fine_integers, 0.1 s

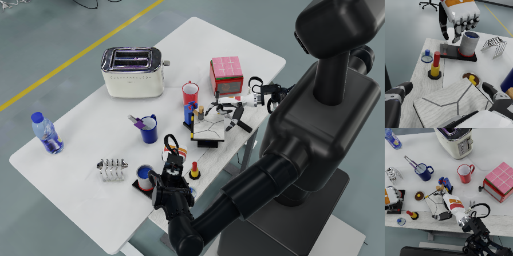R 317 2 156, 2 94 -33, 99 3 17, 88, tips -15 79 203, -18 189 212, -23 117 143, -43 121 142, -62 127 142. L 321 219 115, 0 0 -100, 51 -86 0, 32, tips 1 119 183, 6 177 185, 14 135 130, 34 139 128, 53 146 128. Camera -84 644 1135, 37 -46 -81, -78 -63 0
31671,203,15613,-13678,-15933,-11523,8826,-1504,7884,20262,-1766,18858,21202,-2260,11673,14295,-4302,12139,14237,-6168,12714,14206,32123,21885,11451,-30263,-8340,-45,3151,62,11947,18346,646,17713,18542,1428,13464,13013,3421,13903,12828,5308,14644,12752

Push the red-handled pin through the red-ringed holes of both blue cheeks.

31471,435,14895,-13700,-15901,-11509,9044,-1507,7934,20272,-1769,18810,21209,-2260,11672,14295,-4302,12139,14237,-6168,12714,14206,32123,21885,11451,-30260,-8314,-53,3796,63,11970,18342,646,17698,18538,1428,13464,13013,3421,13903,12826,5306,14643,12745
